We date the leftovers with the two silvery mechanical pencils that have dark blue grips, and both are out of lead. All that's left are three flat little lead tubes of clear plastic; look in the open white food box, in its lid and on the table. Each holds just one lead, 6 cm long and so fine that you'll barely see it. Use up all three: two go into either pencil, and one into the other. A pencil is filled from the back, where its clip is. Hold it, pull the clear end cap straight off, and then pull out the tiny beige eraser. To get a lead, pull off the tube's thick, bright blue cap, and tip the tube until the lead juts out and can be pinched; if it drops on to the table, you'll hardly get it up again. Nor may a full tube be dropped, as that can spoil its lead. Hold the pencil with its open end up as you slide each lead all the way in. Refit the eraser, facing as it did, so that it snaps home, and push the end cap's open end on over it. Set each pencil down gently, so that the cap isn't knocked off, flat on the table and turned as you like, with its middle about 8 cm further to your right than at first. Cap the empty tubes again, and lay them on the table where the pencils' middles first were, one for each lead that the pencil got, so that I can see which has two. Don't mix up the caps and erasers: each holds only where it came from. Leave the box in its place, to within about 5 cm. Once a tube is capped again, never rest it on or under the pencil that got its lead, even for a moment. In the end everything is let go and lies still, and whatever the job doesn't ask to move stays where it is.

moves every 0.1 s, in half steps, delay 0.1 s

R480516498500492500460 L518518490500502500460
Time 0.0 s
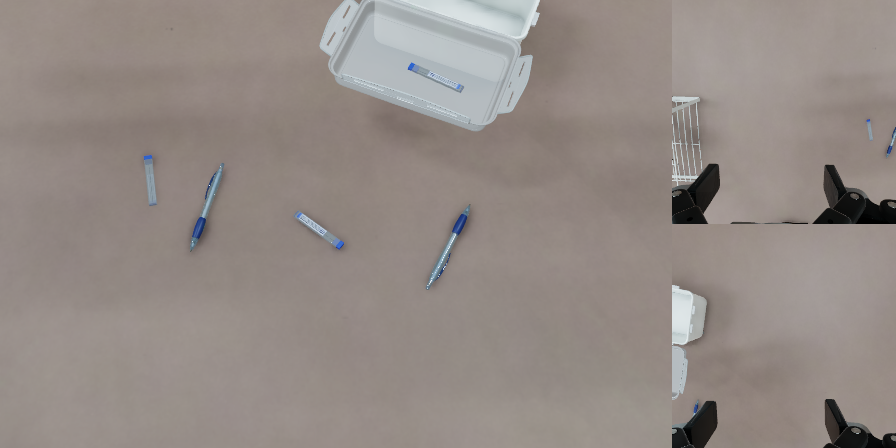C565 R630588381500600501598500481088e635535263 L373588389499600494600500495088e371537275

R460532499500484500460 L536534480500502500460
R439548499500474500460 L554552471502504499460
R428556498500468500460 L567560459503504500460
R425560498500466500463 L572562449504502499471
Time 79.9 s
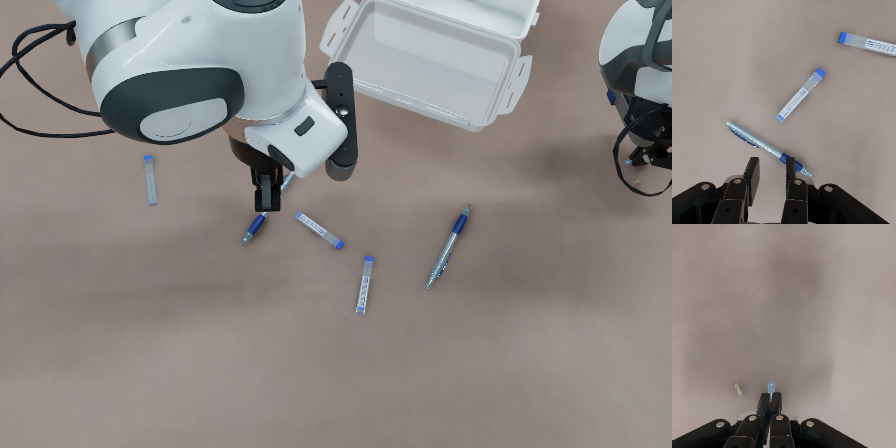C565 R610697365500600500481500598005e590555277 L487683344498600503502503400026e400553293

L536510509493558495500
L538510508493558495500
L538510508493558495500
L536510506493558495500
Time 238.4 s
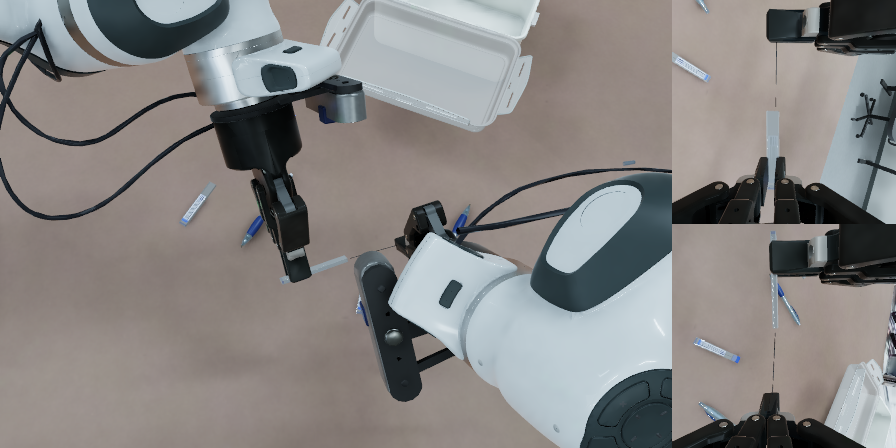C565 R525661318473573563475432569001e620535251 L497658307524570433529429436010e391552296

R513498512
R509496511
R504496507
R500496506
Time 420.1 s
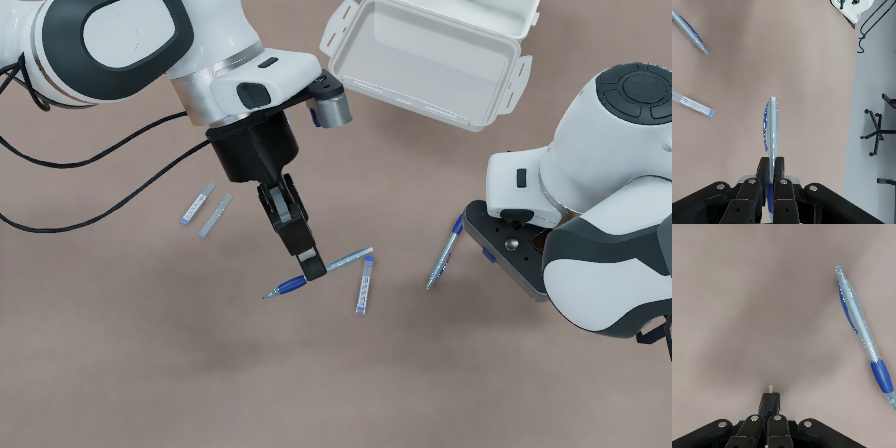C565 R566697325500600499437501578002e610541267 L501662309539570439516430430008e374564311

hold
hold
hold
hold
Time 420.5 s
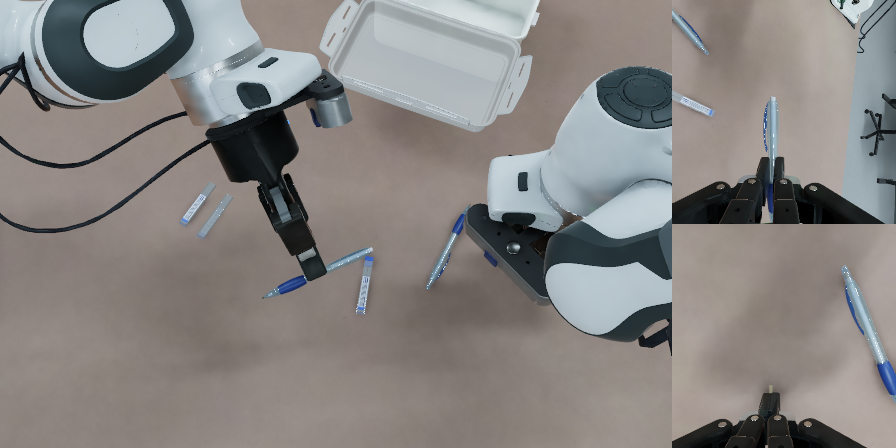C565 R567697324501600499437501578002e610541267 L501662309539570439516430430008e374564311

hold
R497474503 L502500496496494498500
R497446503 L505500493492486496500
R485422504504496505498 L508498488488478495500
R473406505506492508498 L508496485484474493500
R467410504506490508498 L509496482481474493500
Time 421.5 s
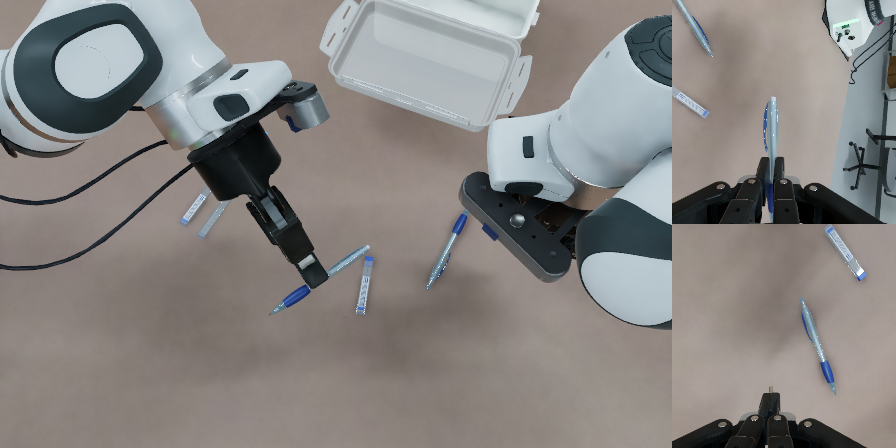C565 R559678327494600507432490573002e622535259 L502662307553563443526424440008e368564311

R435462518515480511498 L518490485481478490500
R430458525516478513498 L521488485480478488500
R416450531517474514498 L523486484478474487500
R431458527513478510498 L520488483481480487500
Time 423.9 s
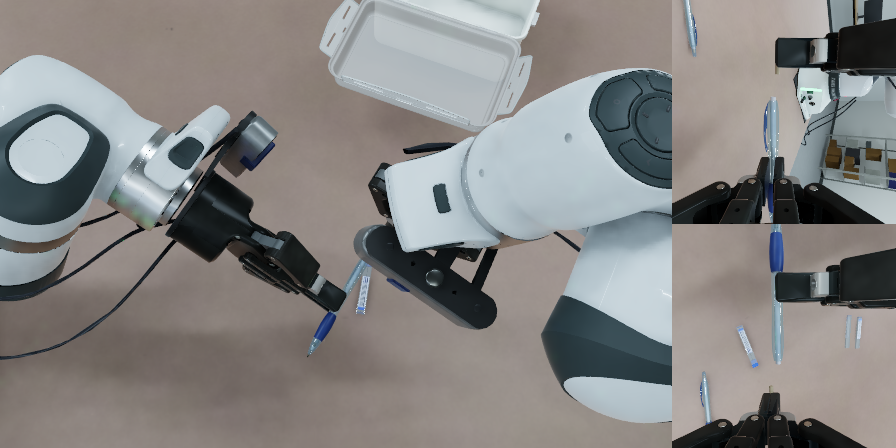C565 R521658320468591526419460542002e622535253 L507660300581540457532409475008e353583319

R484504503
R484504503
R484504503
R485504504
R488506507
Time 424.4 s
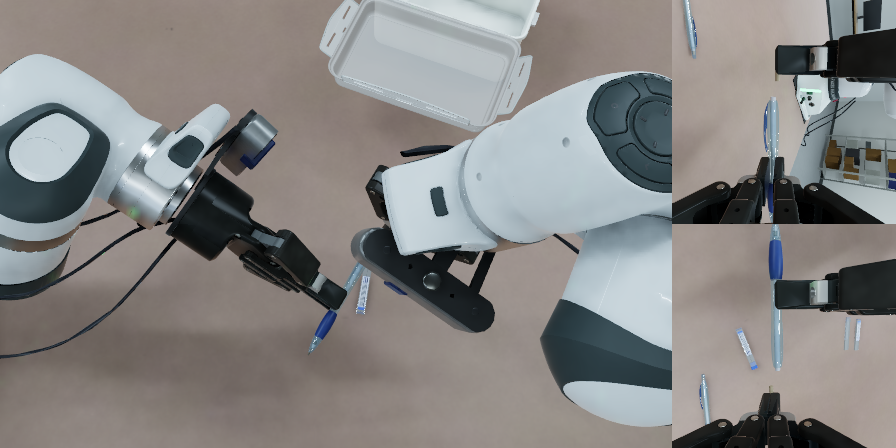C565 R520658319468591526419459542002e622535253 L507660301581540457532409475008e353583319

R494508508
R496510508
R498510507
R498508504
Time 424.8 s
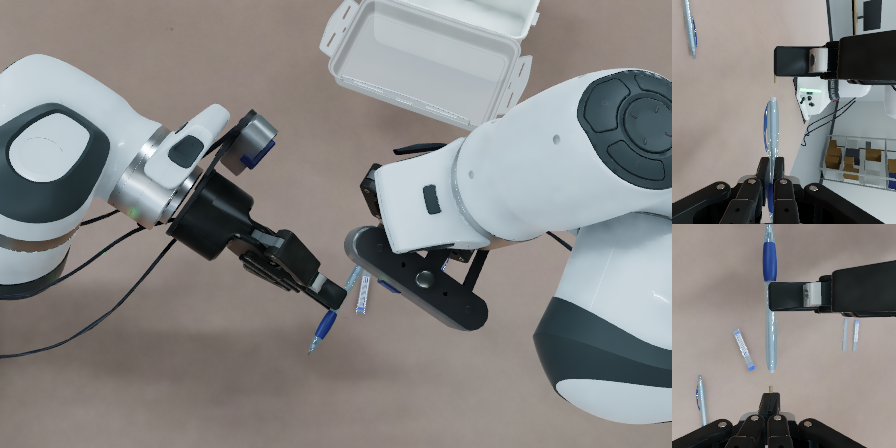C565 R519658320468591526419460542002e621535254 L507660301581540457532409475008e353583319

R500504503
hold
hold
R502496499
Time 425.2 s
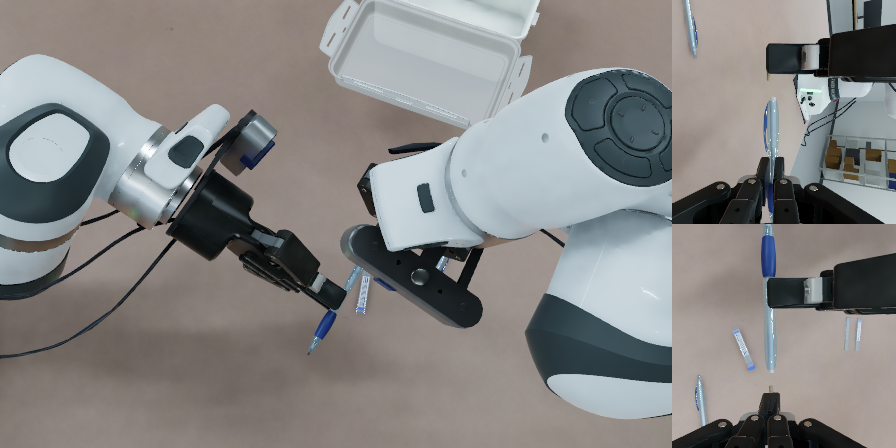C565 R518659321469592526419460543002e620535254 L507660301581540457532409475008e353583319

R502496499
R502496499
R502496499
R502496499
R502496499
R502496499
R502496499
R502496499
R502496499
R502496499
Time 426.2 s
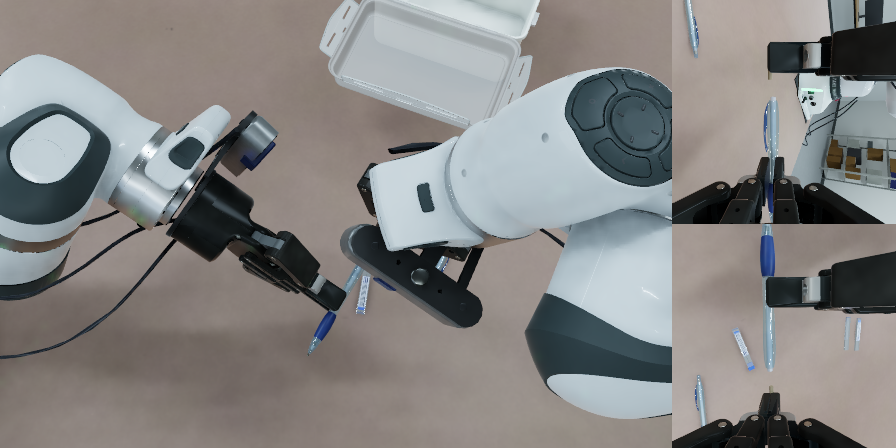C565 R518659321469592526419460543002e620535254 L507660301581541457532409474008e354583319

R502496499
R502496499
hold
hold
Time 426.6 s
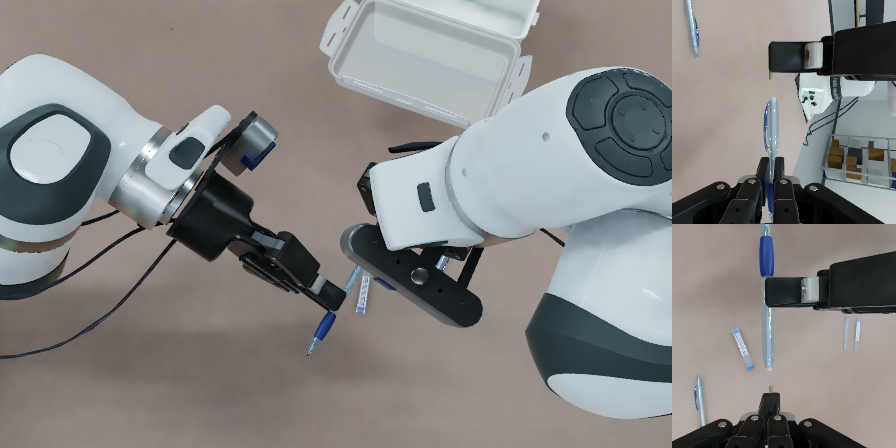C565 R518659321469591526419460543002e620535254 L507660301581541457532409474008e354582319

hold
R503502497
R503502497
R503502497
R503504495
R502504493
R502504490500498500498
R502504490
R501506489
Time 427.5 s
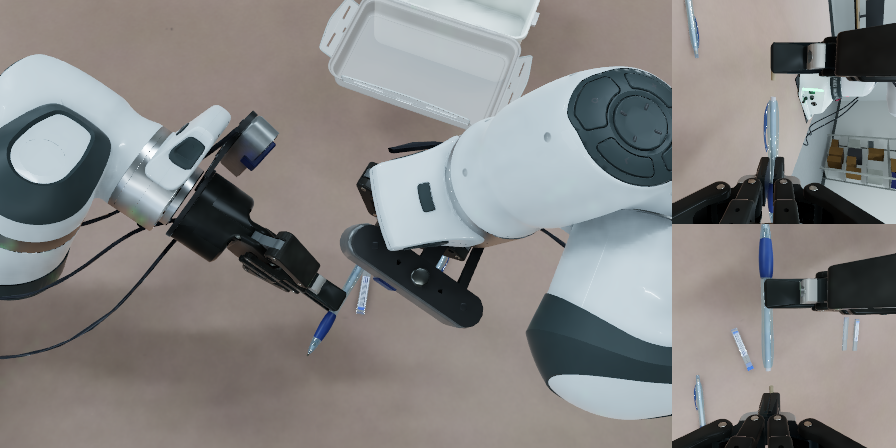C565 R518658320468591526419460542002e620535254 L507660301581541457532409474008e354582319

R501504489
R502504490
R501502492
R502502493
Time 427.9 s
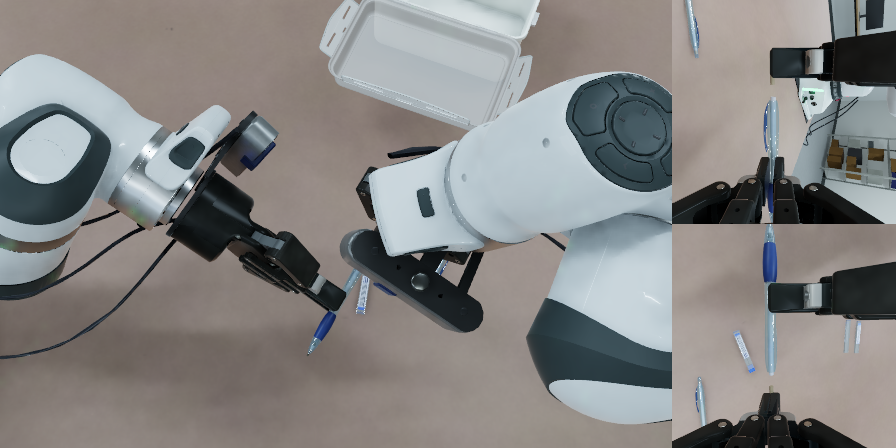C565 R518659319469592525418460542002e620535254 L507660301581541457532409474008e354582319

R500502494
R502502496
R502500496
hold
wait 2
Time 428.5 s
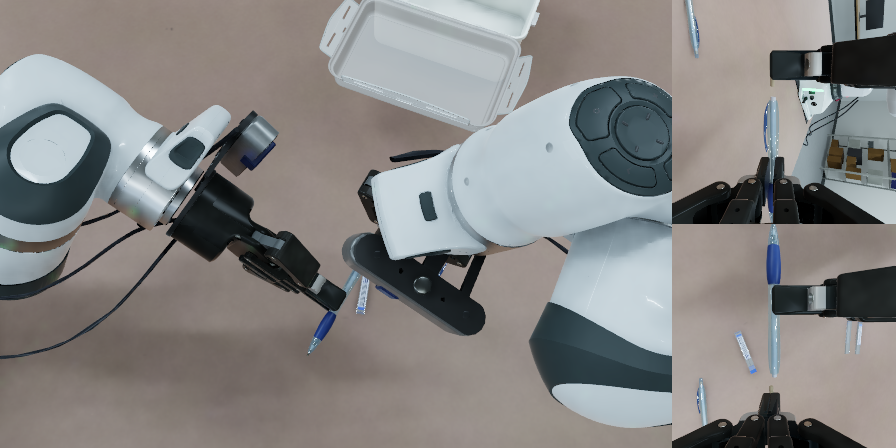C565 R519659319468591525418460542002e620535254 L507660301581541457532409474008e354582319

hold
hold
hold
hold
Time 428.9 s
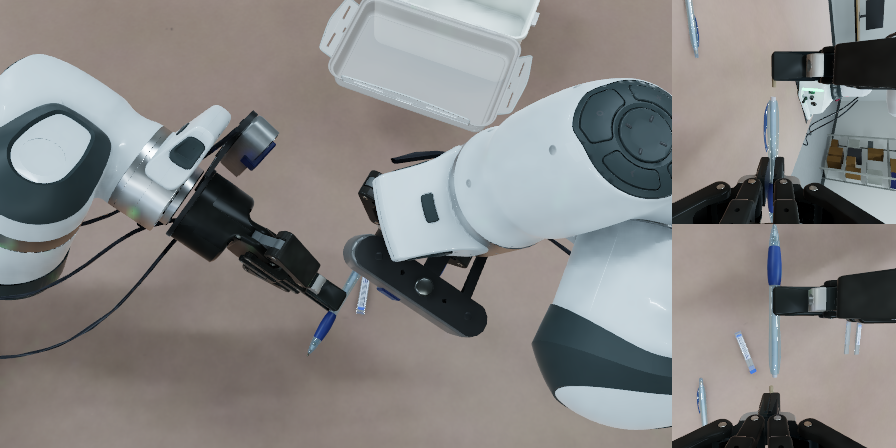C565 R519659319468591525418460541002e620535254 L507660301581541457532409474008e354582319

R498500501
R496500501
R496498501
R494498502
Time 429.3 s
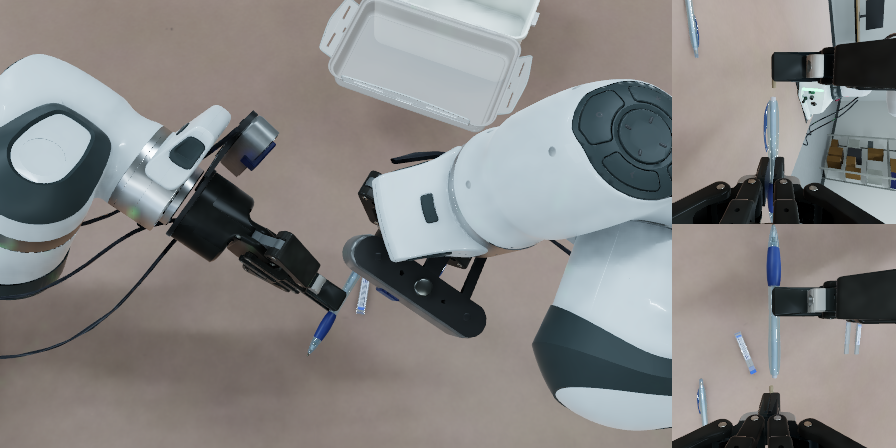C565 R518659318468591525418460542002e620535254 L507660301581541457532409474008e354582319

R494498502
R495498504
R495498504
R495498504
R495498504
R495498504
R495498504
R495498504
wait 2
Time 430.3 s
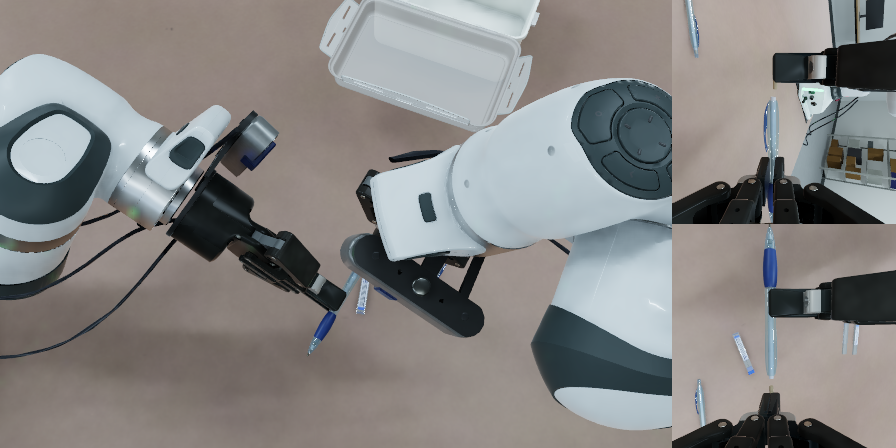C565 R518658319468591526419459542002e620535254 L507660301581541457532409474008e354582319

hold
R502504499
R502504499
R500504500
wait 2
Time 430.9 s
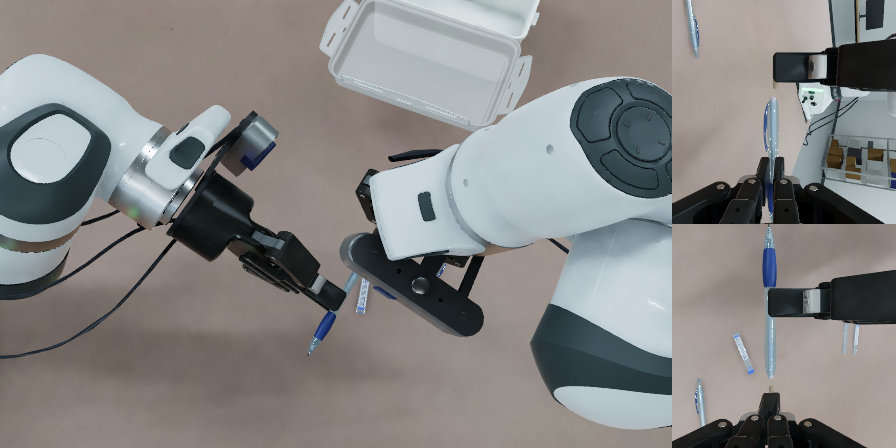C565 R518658319468591526419460542002e620535254 L507660301581541457532409474008e354582319

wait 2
R498504501
R498504501500498500498
R498506501
R498506501
R498506501
R498506501
R498504501
R498504501
R497502503
R497502503
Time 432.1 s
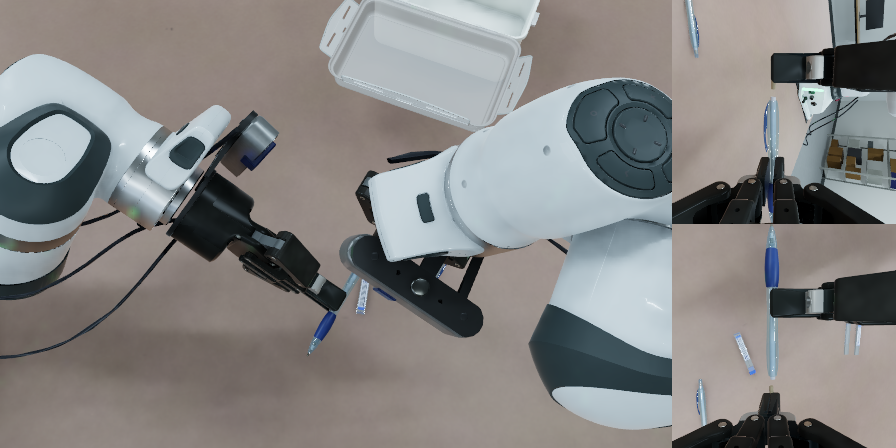C565 R518659318469591525418460542002e620535254 L507660301581541457532409474008e354582319

R497500503
hold
hold
hold
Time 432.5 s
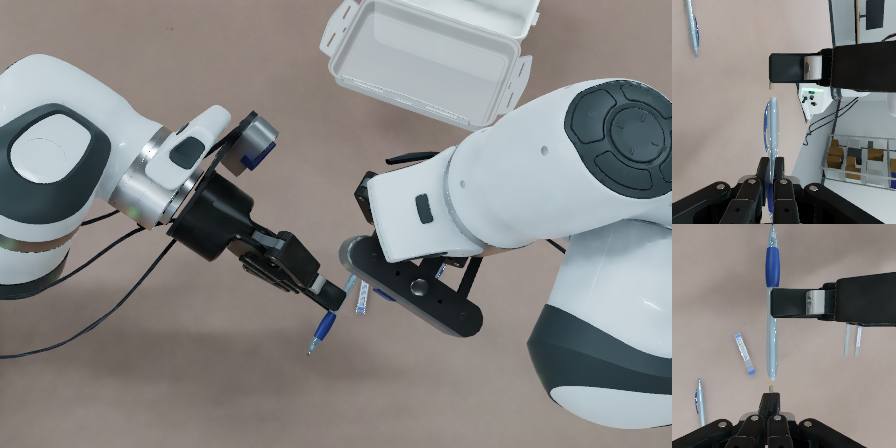C565 R518659319468591525418460541002e620535254 L507660301581541457532409474008e354582319

hold
hold
hold
hold
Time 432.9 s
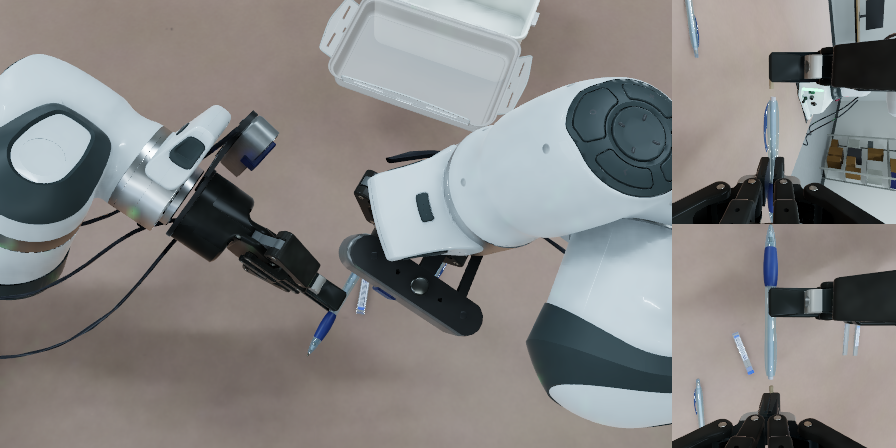C565 R518659319468591525418460541002e620535254 L507660301581541457532409474008e354582319

hold
R500500497
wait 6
R500500497
R499498496
R500498497
hold
hold
hold
R502498499
R502498496
R502498496
R502498496
R502498496
hold
hold
hold
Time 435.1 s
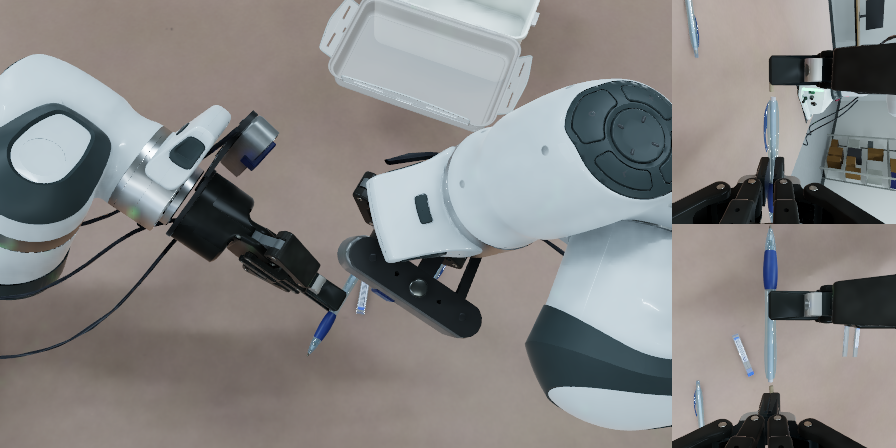C565 R517659318468591525418460541002e620535254 L507660301581541457532409474008e354582319

hold
R503498500
R504498502
R504498502
R504498502
R504498502
R504498502
R504498502
R504498502
R504498502
R504498502
R504498502
R506500500
R504500499
hold
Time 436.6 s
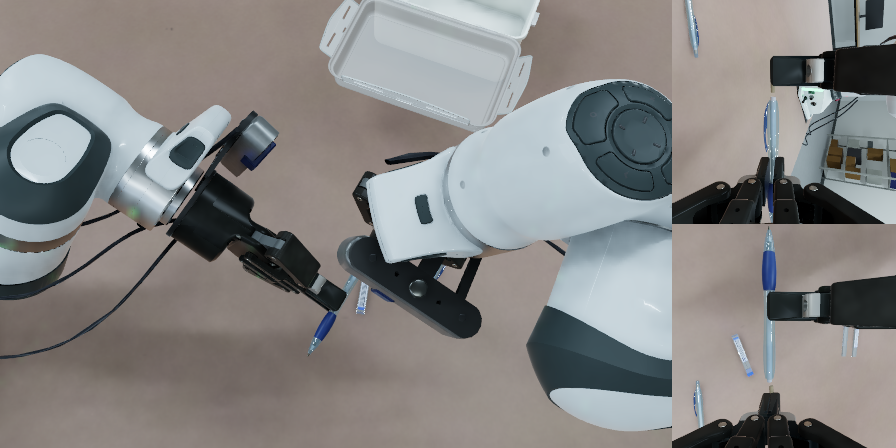C565 R517659318468591525418460541002e620535254 L507660301581541457532409474008e354582319

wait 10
R497500500
hold
hold
hold
hold
hold
L500500500
R499500498 L502500499
hold
hold
hold
hold
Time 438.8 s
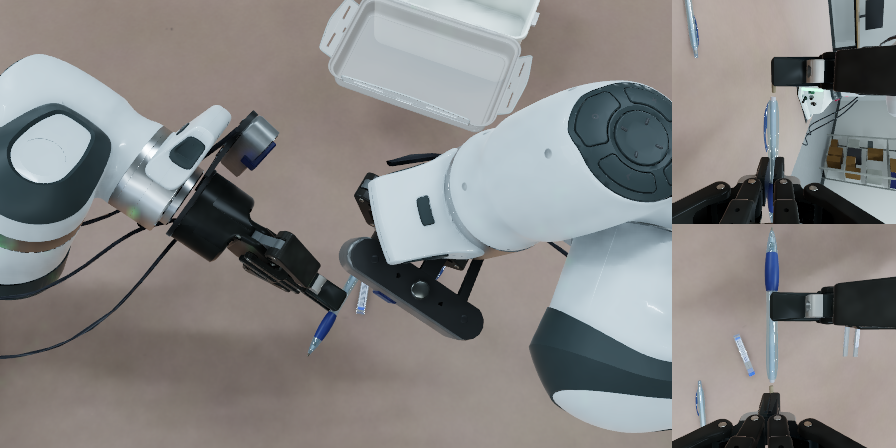C565 R518659318468591525418460541002e620535254 L507660301581541457532409474008e354583319

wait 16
R499500498
hold
hold
hold
hold
hold
R499500498500498500498
R497500497
R496500495
R496500495
R497500497
hold
hold
hold
hold
L500500503
hold
hold
hold
hold
hold
R497500500
R499500498
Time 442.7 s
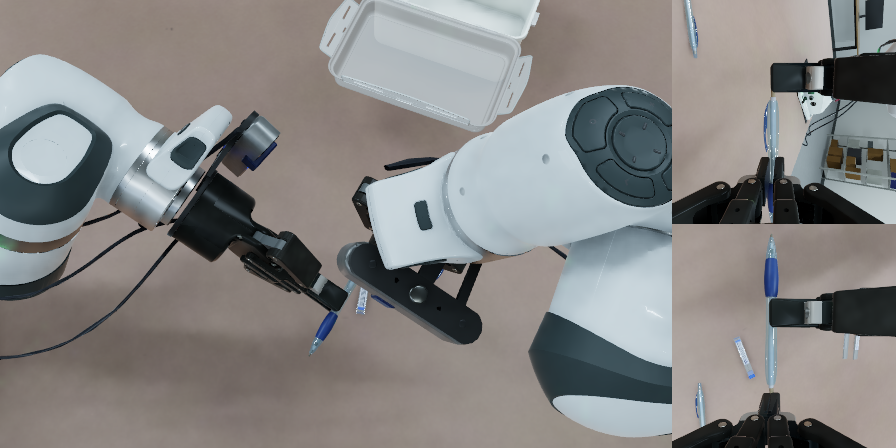C565 R517659317468591525418460541002e620535254 L508660301581541457532409474008e354583319

R497500497
hold
R499502498500498500498
hold
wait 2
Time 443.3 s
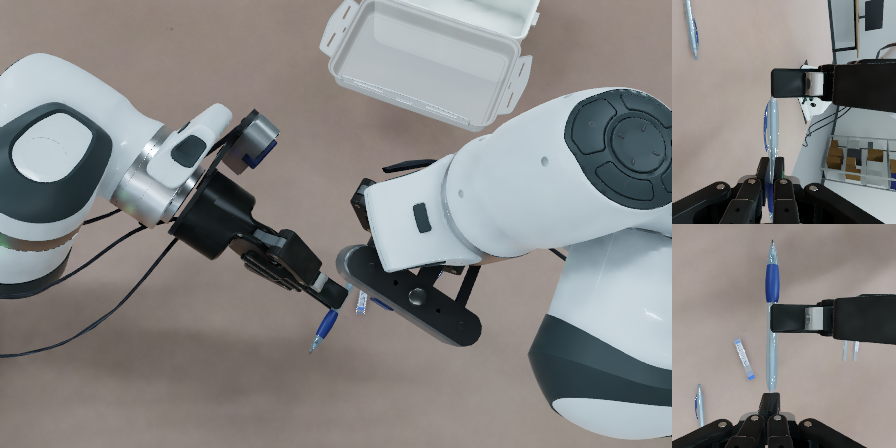C565 R517659317468591525418460540002e620535254 L508660301581541457532409474008e354583319

hold
hold
hold
hold
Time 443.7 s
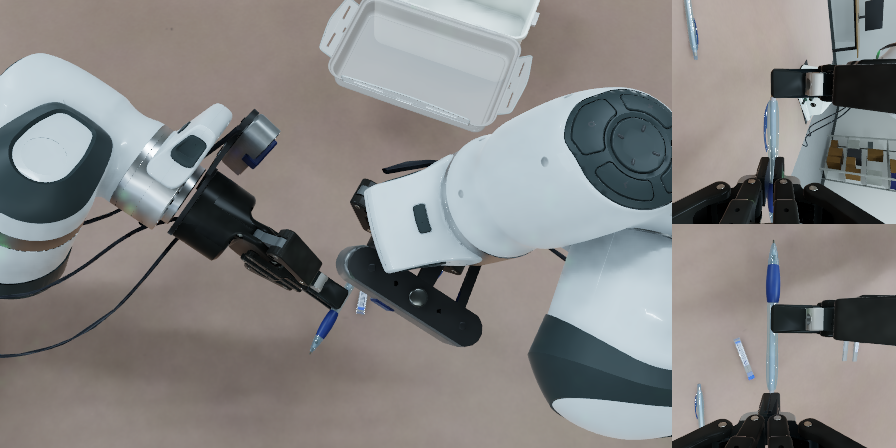C565 R517659316468591525417460539002e620535254 L508660301581541457532409474008e354583319

hold
hold
R499502498498500501515
R499502498498500501515
R500502500498500501515
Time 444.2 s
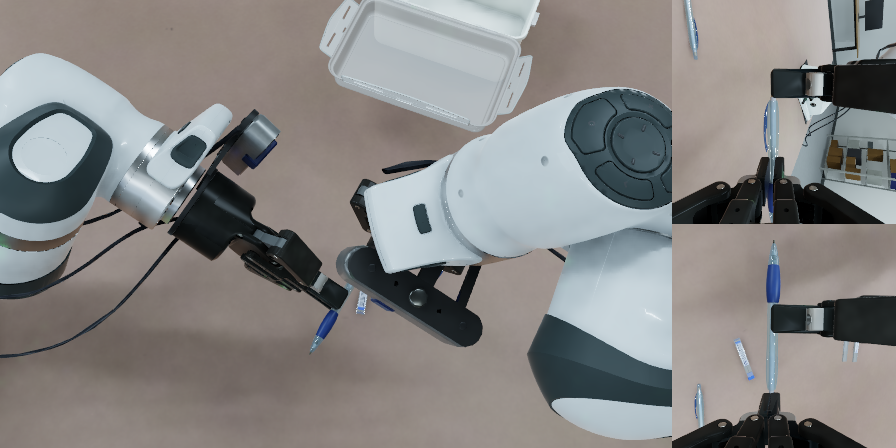C565 R517659316468591525417460539008e620535253 L508660301581541457532409474008e354583319

hold
hold
hold
hold
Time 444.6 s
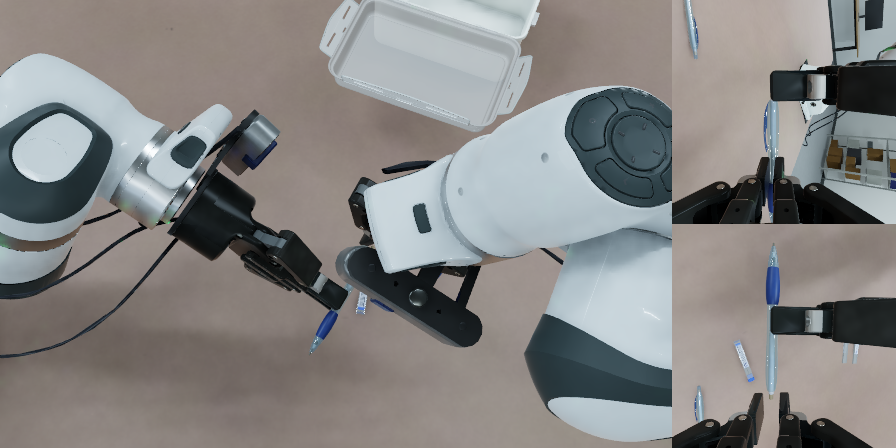C565 R516659316467591524417460539017e620535253 L508660301581541457532409474008e354583319

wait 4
R512500524
R523498543
R541496565502506499500
R556496576503512497500
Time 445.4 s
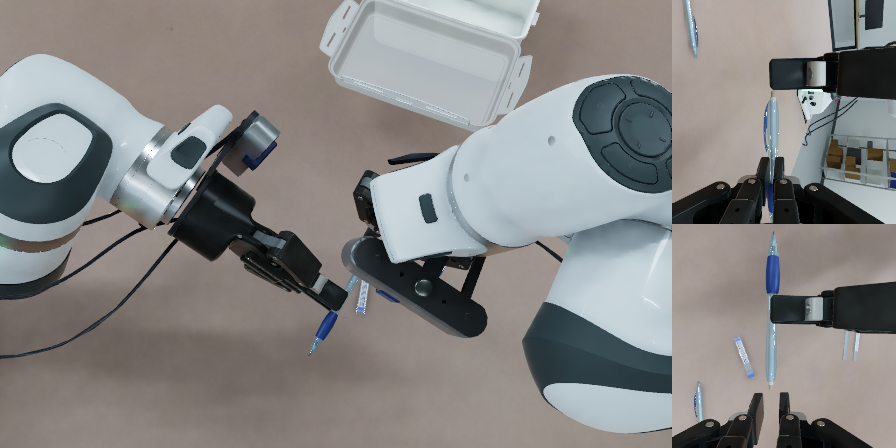C565 R518659319467591524417460540017e620535254 L508660301581541457532409474008e354583319

R549496561503512497500
R561500545503522495500
R573502530506532492500
R589504525507544489500
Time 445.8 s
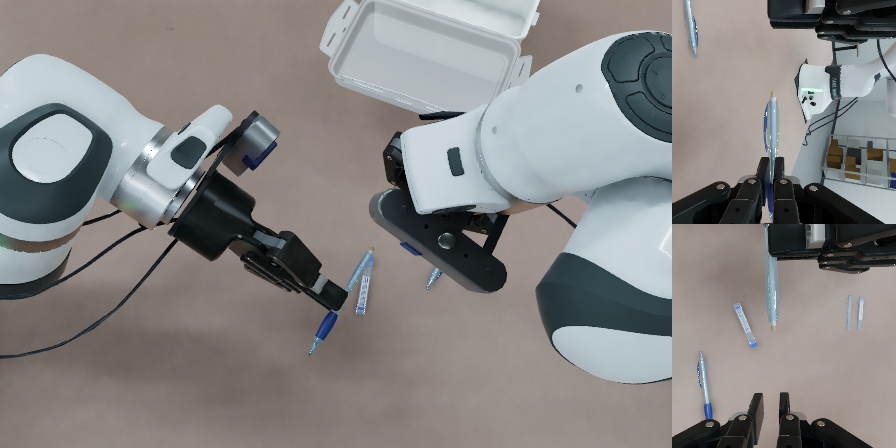C565 R526659329470591527421460546017e621535255 L508660301581541457532409474008e354583319

R600502520507550489500
R605494519507552489500
R605488519509552489500
R608486519511552488500
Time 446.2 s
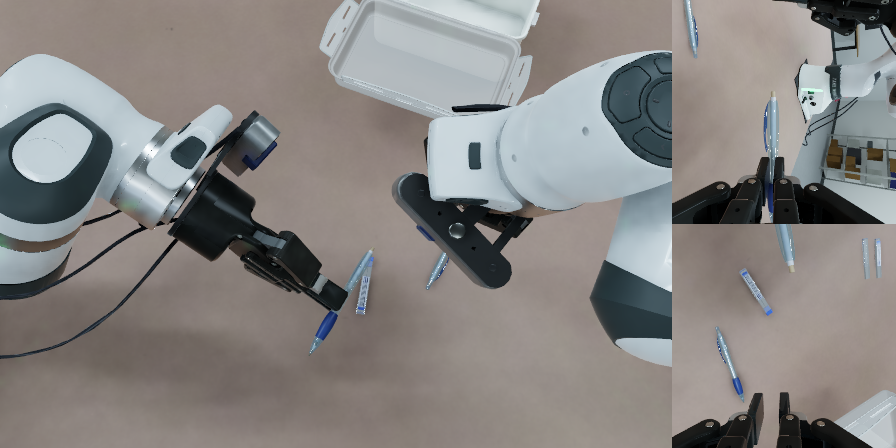C565 R538662333482592534431463563017e624535255 L508660301581541457532409474008e354583319

R610486522511554488500
R610490525509550489500
R609494531506546492500
R598494530505538493500
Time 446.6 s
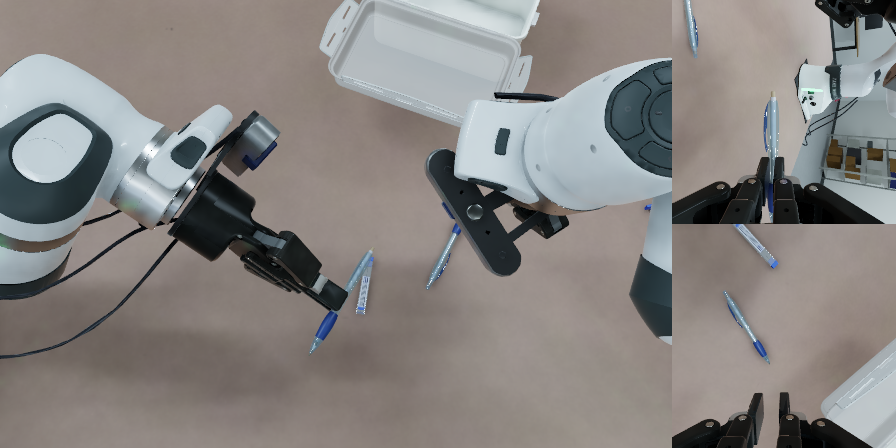C565 R552663336496592538447465578017e627534253 L508660301581541457532409474008e354583319

R598498535502534496500
R597500538499530496500
R602504540496530495500
R602508540492526499500
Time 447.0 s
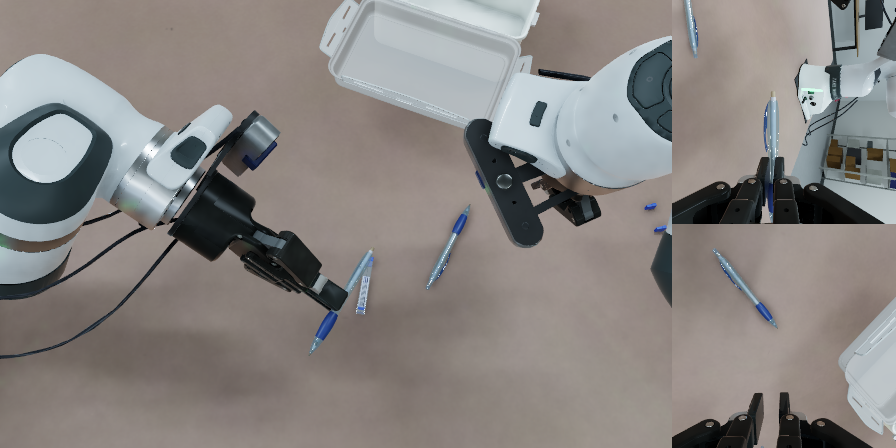C565 R565666342504593537460468586017e628534254 L508660301581541457532409474008e354583319

R599514540487522500500
R594518541483518501500
R590524545481514503500
R585528546480512504500
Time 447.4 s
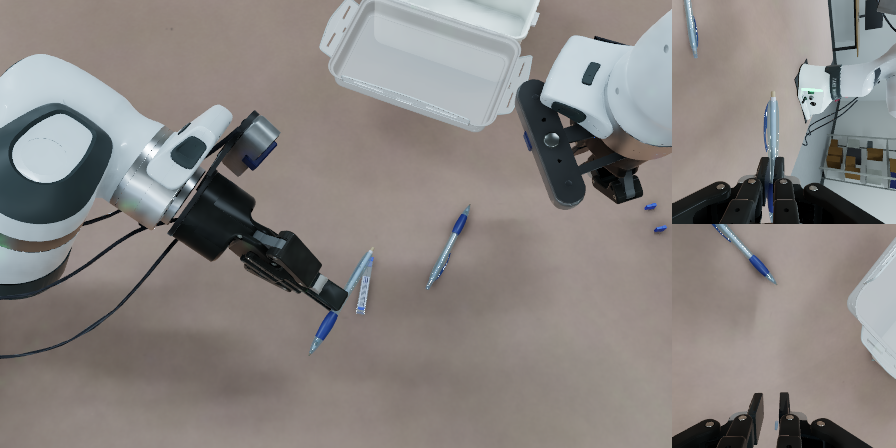C565 R579668347507595529470474592017e630534255 L508660301581541457532409474008e354583319

R584534550480510504500
R556526542486506502500
R553526547486506502500
R552528553484506503500
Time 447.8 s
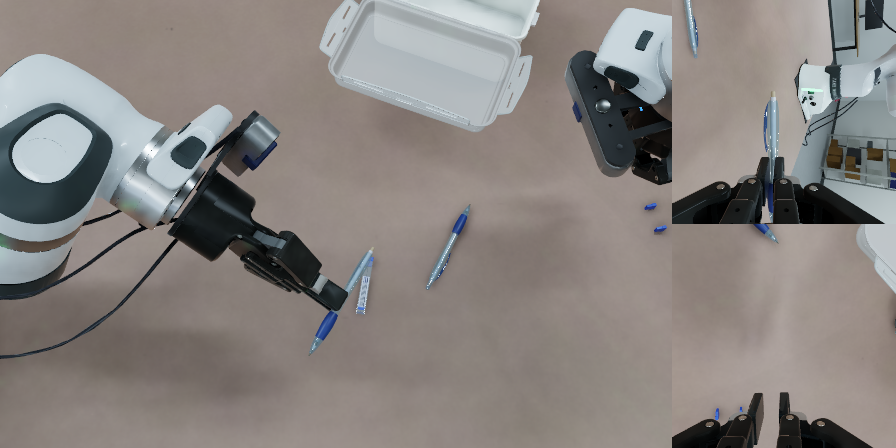C565 R591672352505598519475483595017e630534259 L508660301581541457532409474008e354583319

R565532558480506504500
R577538563479506502500
R581542565477508501500
R573542562477508501500
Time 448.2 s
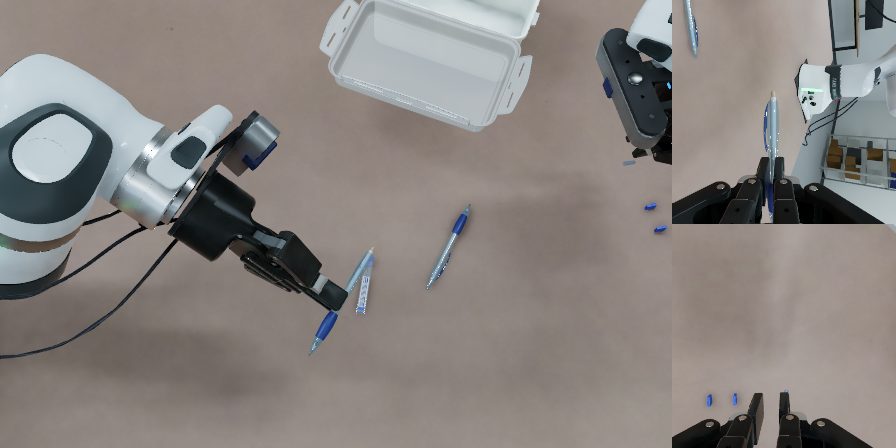C565 R600676358500599510478490597017e628536265 L508660301581541457532409474008e354583319

R551550548482506500500
R531554537486502499500
R515554524490502498500
R504544517493500498500
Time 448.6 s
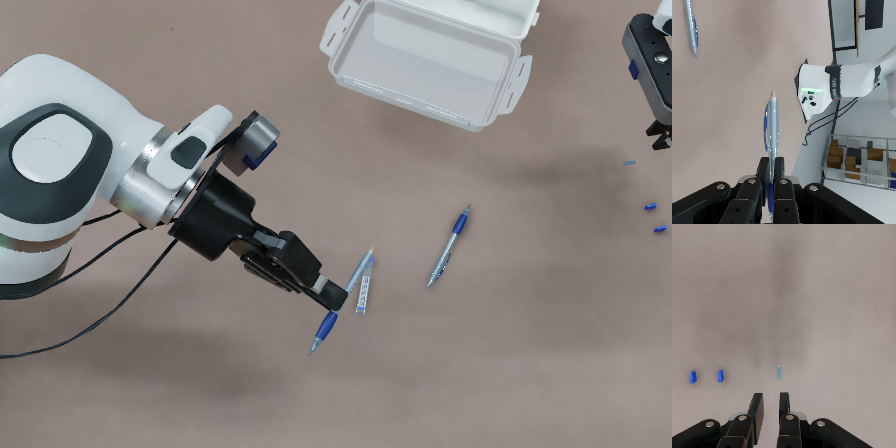C565 R609683363499600503481497598017e625539274 L508660301581541457532409474008e354583319

R497536515
R496528517
R496524514
R496524514
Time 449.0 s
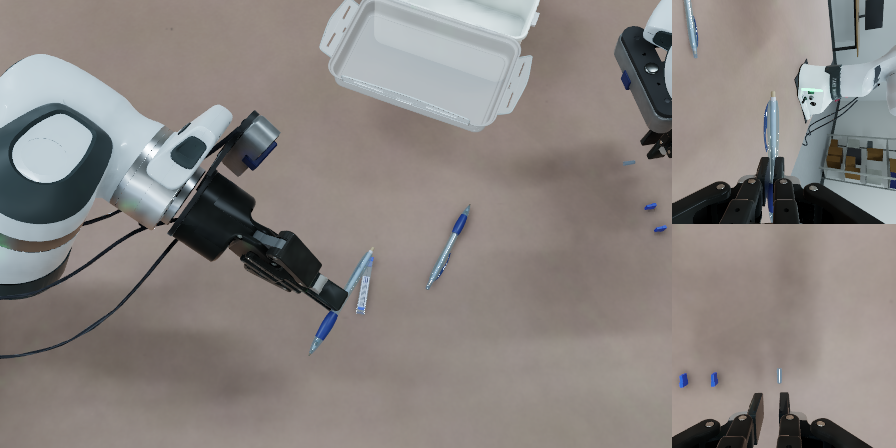C565 R610688364500600501481499598017e622542279 L508660301581541457532409474008e354583319

R497524513
R497524513
R497522513
R496518514
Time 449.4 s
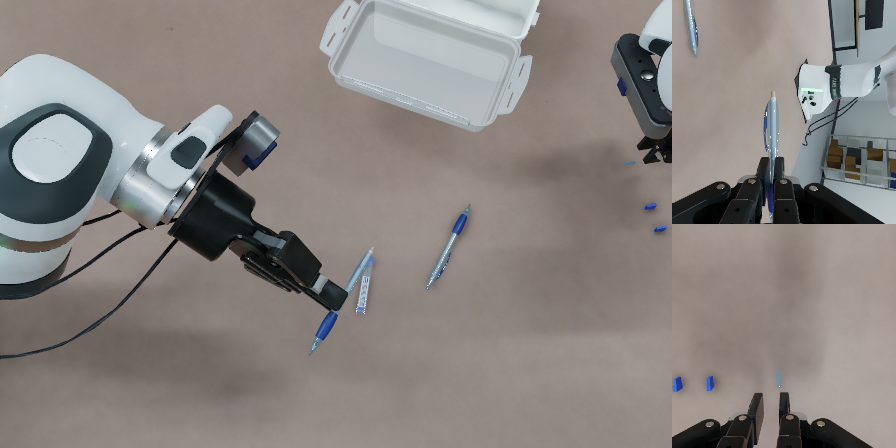C565 R610691364500600501481499598017e621543280 L508660301581541457532409474008e354583319

R496512514
R496506514
R496504514
R496504514
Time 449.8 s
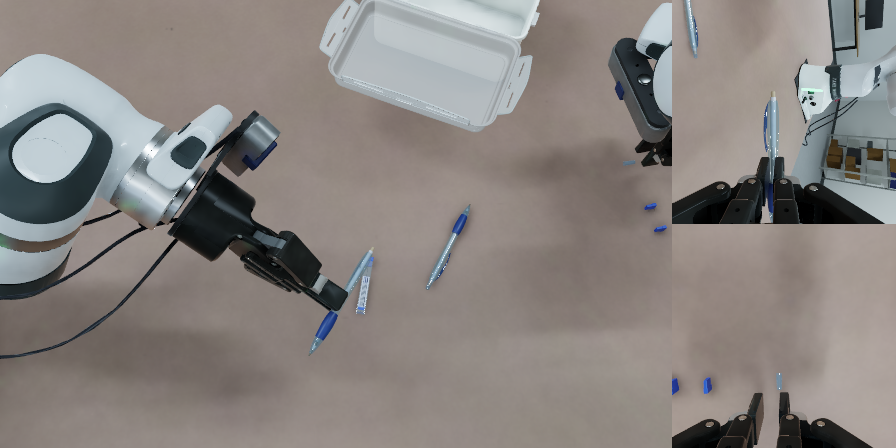C565 R610692364500600501481499598017e620543282 L508660301581541457532409474008e354583319

R497504513
R498504507
R500504503
hold
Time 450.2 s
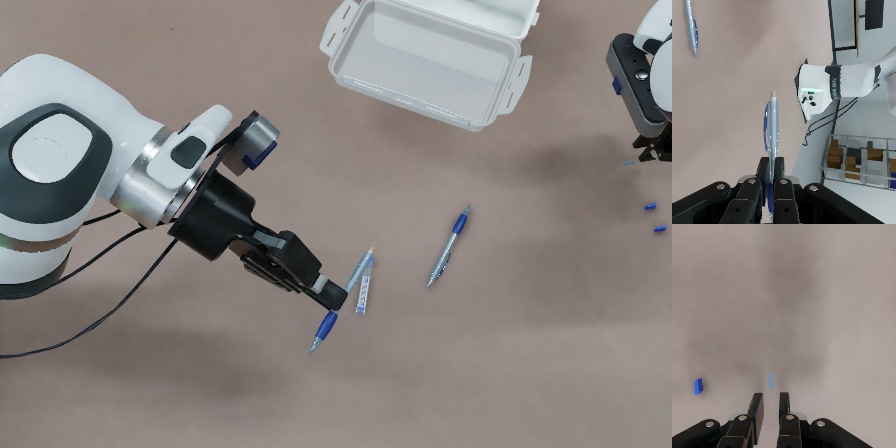C565 R609693366500600501481499598017e620544283 L508660301581541457532409474008e354583319

hold
R499496496
R499496496
R500496497
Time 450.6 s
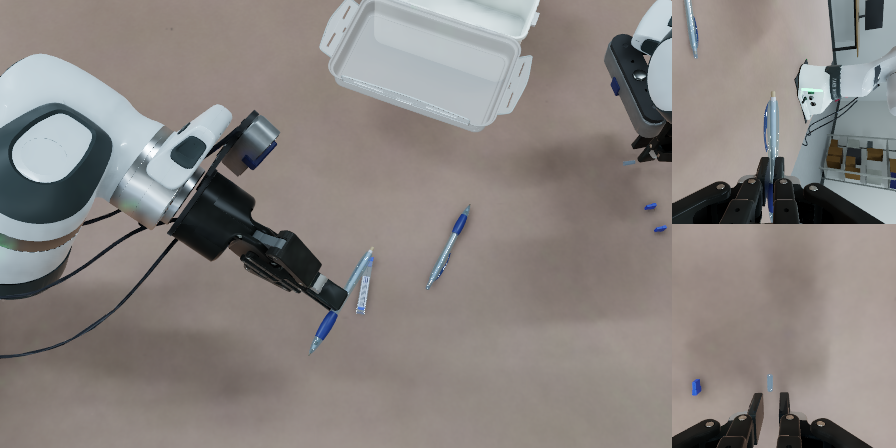C565 R609693366500600500481500598017e620544283 L508660301581541457532409474008e354583319

R500496497
R500496497
R500496497
R500496497
R500496497
R499496498
R499496498
R500496497
R500496497
R500496497
R500496497
R500496497
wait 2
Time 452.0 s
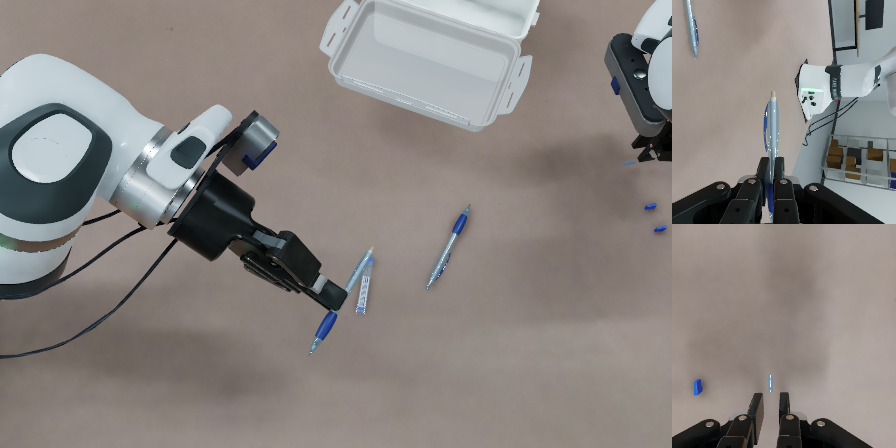C565 R609693366500600500481500598017e620544283 L507660301581541457532409474008e354583319

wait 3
R502510496
R502518496
R500520497500502500500
R498524501
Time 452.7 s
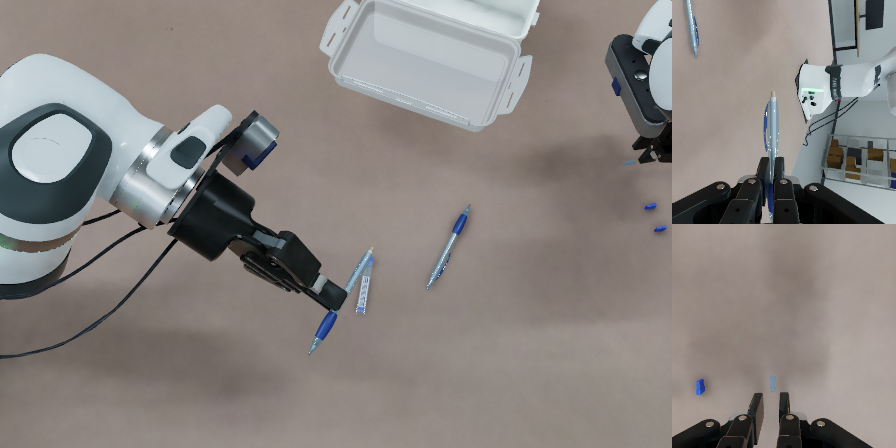C565 R610693365500600500481500598017e620544283 L507660301581541457532409474008e354582319

R498526504
R498528507
R499530508
R499532511
